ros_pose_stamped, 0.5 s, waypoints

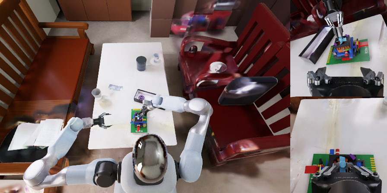R 492 53 139, -1 52 -85, 100 1 -1, 18. L 423 272 211, 36 -72 -60, -91 -12 -40, 87. Camera -90 32 1383, 53 -3 -85, -3 -100 2
right_pose: {position: {x: 0.4917, y: 0.0528, z: 0.1395}, orientation: {x: -0.678, y: -0.683, z: -0.190, w: 0.196}}
right_gripper: {position: 0.0183}
left_pose: {position: {x: 0.4232, y: 0.2715, z: 0.2110}, orientation: {x: 0.616, y: -0.649, z: 0.428, w: 0.129}}
left_gripper: {position: 0.0866}

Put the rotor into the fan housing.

right_pose: {position: {x: 0.4920, y: 0.0521, z: 0.1271}, orientation: {x: -0.678, y: -0.683, z: -0.189, w: 0.195}}
right_gripper: {position: 0.0000}
left_pose: {position: {x: 0.4232, y: 0.2715, z: 0.2110}, orientation: {x: 0.615, y: -0.649, z: 0.428, w: 0.129}}
